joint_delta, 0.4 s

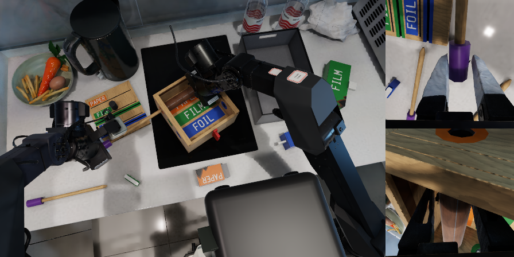R joints 31 136 -121 35 -5 95, 479 -41 70, 35 29 -89, -84 -32 -44, 30. L joints -13 105 -67 22 1 58, 372 245 74, 22 -8 -97, -92 -36 -17, 19. Camera 162 40 743, 29 -7 -96, -24 -97 0

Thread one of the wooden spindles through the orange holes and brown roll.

R500500500500500500470 L483511484506508485481
